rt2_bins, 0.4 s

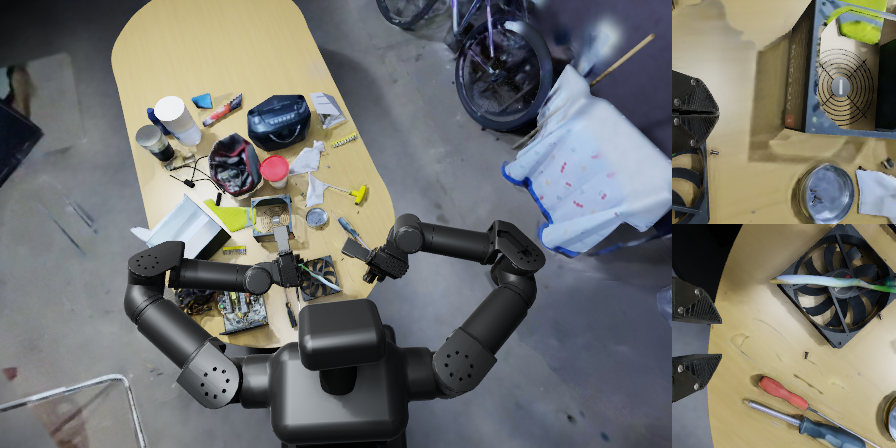R 285 -114 131, 6 13 -99, 88 -48 -1, 29. L 343 154 85, 34 7 -94, 18 -98 0, 5. Camera 71 -3 1251, 32 0 -95, -3 -100 -1

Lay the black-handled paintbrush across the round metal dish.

0 128 128 128 128 128 128 185 162 100 130 127 128 94 255
